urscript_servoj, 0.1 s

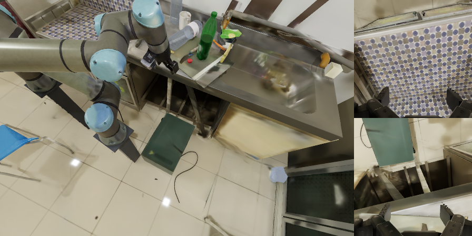R joints 35 -124 122 -99 -72 -47, 349 -425 953, 36 3 -93, 8 100 6, 79. L joints 73 -126 113 -104 -83 -14, 377 361 1048, 45 -1 -89, 2 100 0, 88. Camera -84 -713 1447, 43 18 -89, 54 -84 9
servoj([0.6149, -2.1695, 2.1251, -1.7359, -1.2601, -0.8219]) # right
rq_move(24) # right
servoj([1.2708, -2.1911, 1.9723, -1.8172, -1.4541, -0.2413]) # left
rq_move(0) # left

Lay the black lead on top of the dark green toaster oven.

servoj([0.5352, -2.0766, 2.2182, -1.8316, -1.3019, -0.8674]) # right
rq_move(44) # right
